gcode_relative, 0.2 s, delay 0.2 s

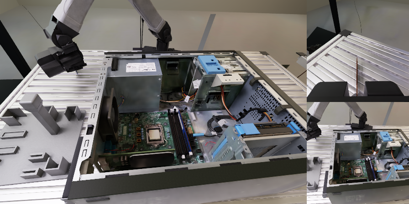R 226 -351 14, -61 -66 -45, -73 68 0, 2. Camera 688 82 382, -68 -11 -73, -20 98 5

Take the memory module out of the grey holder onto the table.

G91 G1 X-0.5 Y0.3 Z-0.8 A0.1 B0.2 C0.0 S24.8
